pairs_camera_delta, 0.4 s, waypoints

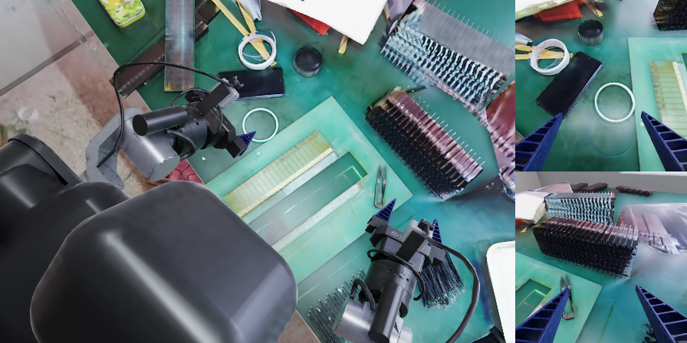R 322 85 972, 44 -71 55, 88 45 -13, 89. L -43 -122 1023, 57 -29 77, 62 76 -18, 103. Camera 1057, 0 -23 -97

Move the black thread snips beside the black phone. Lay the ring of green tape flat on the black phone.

R: position x=-35 y=-29 z=+48 rotation rx=-12.2 ry=-7.9 rz=-11.7 grip=-30 | L: position x=+36 y=+6 z=+42 rotation rx=-10.0 ry=-12.3 rz=+3.0
